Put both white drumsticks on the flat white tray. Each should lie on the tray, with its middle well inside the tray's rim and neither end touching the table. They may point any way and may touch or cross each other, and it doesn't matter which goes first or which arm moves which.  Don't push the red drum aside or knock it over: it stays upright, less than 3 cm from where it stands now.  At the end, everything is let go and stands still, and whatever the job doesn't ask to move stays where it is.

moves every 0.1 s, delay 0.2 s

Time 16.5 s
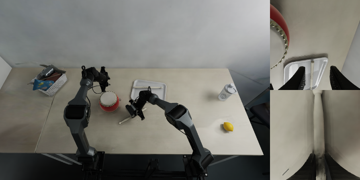C557 R493755359466592479447499585014 L452712404529587540493461592035

R527454548508518504490
R536462560507522503490
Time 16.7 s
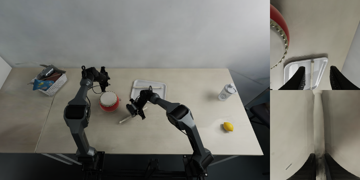C557 R495750360464592483449496586014 L452712404529587540493461592035

R541475567506524502490
R543482570506525502490
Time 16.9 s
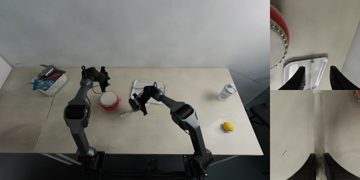C557 R499743368461592490458492590014 L452712404529587540493461592035

R542495569505524502490
R541507568503524501490
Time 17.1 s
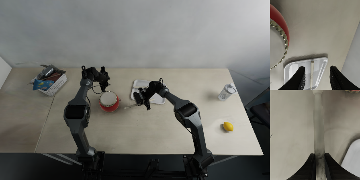C557 R506740378460591498470489595014 L452712404529587540493461592035

R533519556501519500490
R526525544500514499490
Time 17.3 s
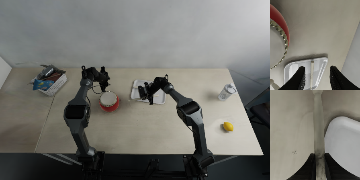C557 R513740389459591505483487598014 L452712404529587540493461592035

R516522528500508499490
R509518517500505499490
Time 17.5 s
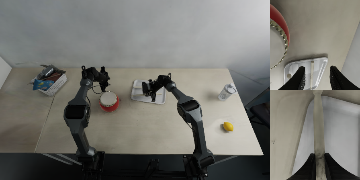C557 R518743396460591508492488599014 L452712404529587540493461592035

R504509511
R502503509
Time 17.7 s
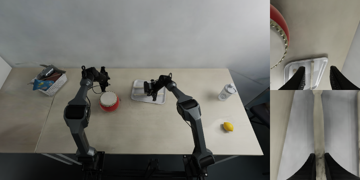C557 R522750401461592508497490599014 L452712404529587540493461592035

R502497508
R502496507
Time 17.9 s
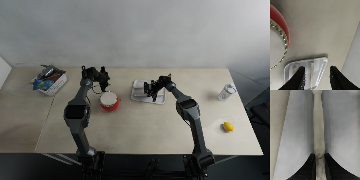C557 R522752401462592507497491600014 L452712404529587540493461592035

R502497506
R502497506
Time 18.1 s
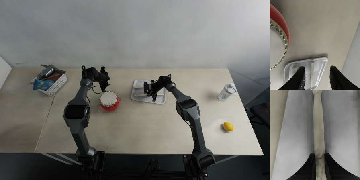C557 R522752401462592508498490600014 L452712404529587540493461592035

R502496506
R502496505
R502497505
R502497504
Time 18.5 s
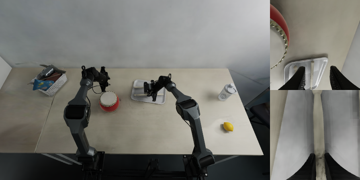C557 R522752402462592508498490599014 L452712404529587540493461592035

R501497503
R500498501
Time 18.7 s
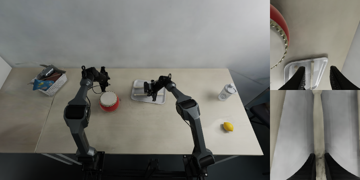C557 R522752402462592509498489599014 L452712404529587540493461592035

R500498500
hold
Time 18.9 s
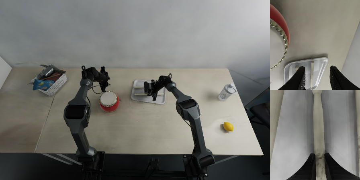C557 R522752403462592510499489599014 L452712404529587540493461592035

hold
R500497500500499500523
R500496500500499500523
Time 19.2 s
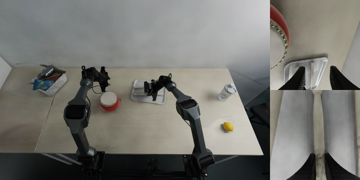C557 R522752403462592510499489599014 L452712404529587540493461592035

R500492500500500500515
R500489498
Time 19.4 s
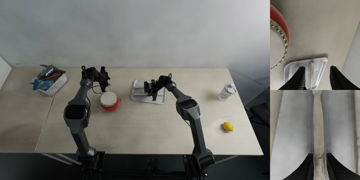C557 R522752403462592510499489599020 L452712404529587540493461592035

R502479496500500500500
R503469494502499501500
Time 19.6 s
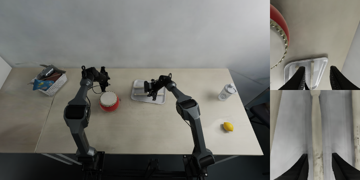C557 R522751404462592511499488599035 L452712404529587540493461592035

R512459483502503501500
R521456473501507500500
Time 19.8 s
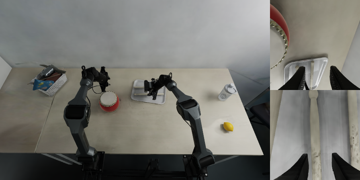C557 R522748404461591513500486599035 L452712404529587540493461592035

R530462463500511500500
R536468459500514500500
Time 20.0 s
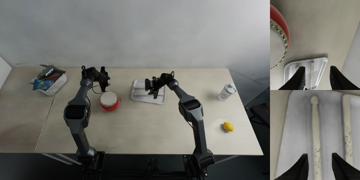C557 R524740401461591514501485599035 L452712404529587540493461592035

R539477457500515499500
R539483456500515499500
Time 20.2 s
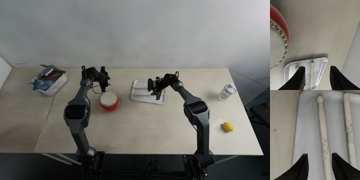C557 R529733394462591517508485599035 L452712404529587540493461592035

R532490463501513499500
R527494470501510500500
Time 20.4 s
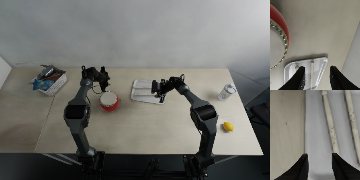C557 R535728387464591520516485597035 L452712404529587540493461592035

R516498483501506500500
R508500492500503500500
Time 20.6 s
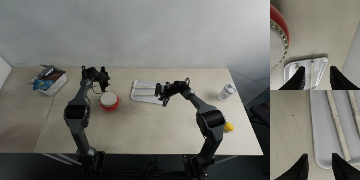C557 R539726382466591523522484596035 L452712404529587540493461592035

R503501497
R501502497
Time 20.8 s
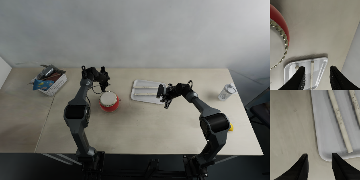C557 R542725378467591525526483595035 L452712404529587540493461592035

R501502497
R501502498
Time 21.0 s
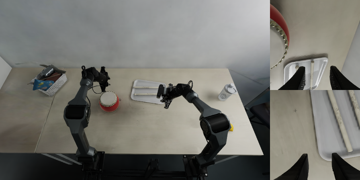C557 R543725378467591526526483595035 L452712404529587540493461592035

R501502498
hold
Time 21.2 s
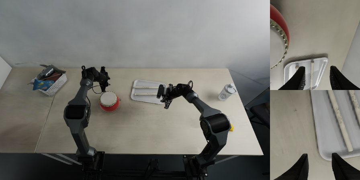C557 R543725377467591525527483595035 L452712404529587540493461592035

hold
hold
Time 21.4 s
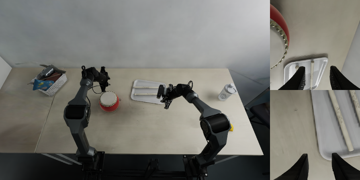C557 R543726377467591525527483595035 L452712404529587540493461592035

hold
hold
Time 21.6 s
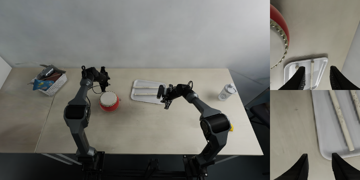C557 R543726377467591525527484595035 L452712404529587540493461592035

hold
hold
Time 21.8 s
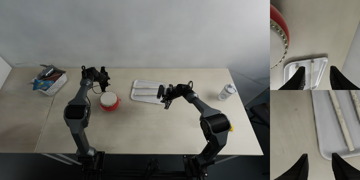C557 R543726377467591525527483595035 L452712404529587540493461592035

hold
hold
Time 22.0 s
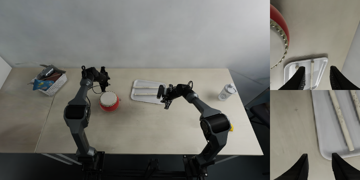C557 R543726377467591525527483595035 L452712404529587540493461592035

hold
hold
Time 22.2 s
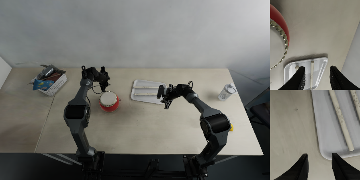C557 R543726377467591525527483595035 L452712404529587540493461592035

hold
hold
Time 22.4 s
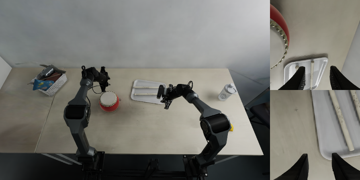C557 R543726377467591525527483595035 L452712404529587540493461592035

hold
hold
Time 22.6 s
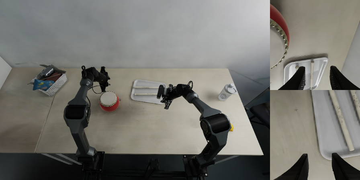C557 R543726377467591525527483595035 L452712404529587540493461592035

done
